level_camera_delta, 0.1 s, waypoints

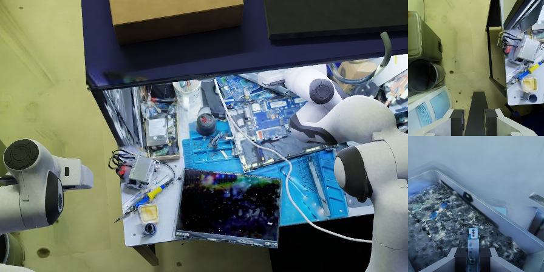R 253 1452 738, -22 75 62, 96 5 27, 10. L -371 1245 300, -3 100 0, 100 3 7, 19. Camera 1548, 0 94 33, 100 0 0

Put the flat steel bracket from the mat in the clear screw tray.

R502501509498501497497 L500499500500500500502
